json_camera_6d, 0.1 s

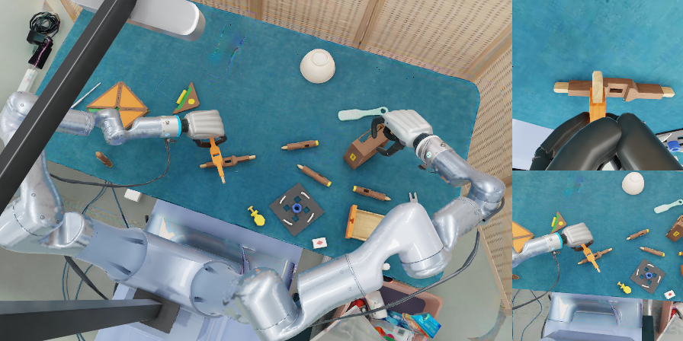R 294 -68 999, -61 36 70, -21 -93 30, 25, tips -21 91 116, -41 111 144, -39 76 93, -50 75 74, -64 75 60. L -127 -76 1221, 14 62 77, 96 -28 5, 11, tips 9 97 114, 33 105 145, 30 72 85, 43 79 70, 57 75 56. Camera 1224, 0 -30 -95
{"right": {"position": [0.294, -0.068, 0.999], "rotation": [-0.762, -0.040, -0.646, -0.207, -0.931, 0.302], "gripper": 0.025, "thumb": [-0.021, 0.091, 0.116], "index": [-0.041, 0.111, 0.144], "middle": [-0.039, 0.076, 0.093], "ring": [-0.050, 0.075, 0.074], "little": [-0.064, 0.075, 0.060]}, "left": {"position": [-0.127, -0.076, 1.221], "rotation": [-0.248, -0.728, 0.639, 0.958, -0.282, 0.050], "gripper": 0.011, "thumb": [0.009, 0.097, 0.114], "index": [0.033, 0.105, 0.145], "middle": [0.030, 0.072, 0.085], "ring": [0.043, 0.079, 0.070], "little": [0.057, 0.075, 0.056]}}

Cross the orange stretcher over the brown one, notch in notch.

{"right": {"position": [0.294, -0.068, 0.999], "rotation": [-0.762, -0.040, -0.646, -0.207, -0.931, 0.302], "gripper": 0.029, "thumb": [-0.020, 0.091, 0.116], "index": [-0.041, 0.110, 0.144], "middle": [-0.039, 0.076, 0.093], "ring": [-0.050, 0.075, 0.074], "little": [-0.064, 0.075, 0.060]}, "left": {"position": [-0.107, -0.078, 1.230], "rotation": [-0.194, -0.762, 0.617, 0.976, -0.215, 0.041], "gripper": 0.000, "thumb": [0.009, 0.097, 0.114], "index": [0.033, 0.105, 0.145], "middle": [0.030, 0.072, 0.085], "ring": [0.043, 0.079, 0.070], "little": [0.057, 0.075, 0.056]}}
